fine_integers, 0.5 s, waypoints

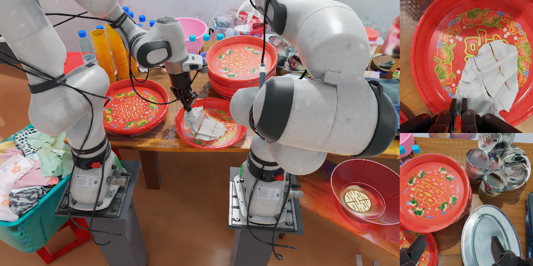R 352 -328 403, 51 0 -86, 4 -100 2, 89. L 273 0 103, -5 -17 -98, -64 -75 16, 11. Camera -641 -126 914, 69 6 -72, 8 -100 0
35220,-32786,40256,30183,663,8188,8920,27313,40,10310,27875,-10136,82,1076

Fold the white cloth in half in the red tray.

35219,-32787,40257,30183,665,8188,8920,29546,1113,20106,29702,-10360,-7,20
